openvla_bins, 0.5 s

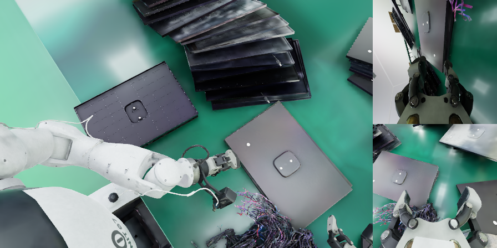R 438 281 675, 50 -47 73, 80 58 -18, 120. L 141 122 812, 83 -7 55, -44 53 72, 41. Camera 908, 0 -29 -96

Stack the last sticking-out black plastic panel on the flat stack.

128 128 128 128 128 128 255 119 128 118 128 128 128 89
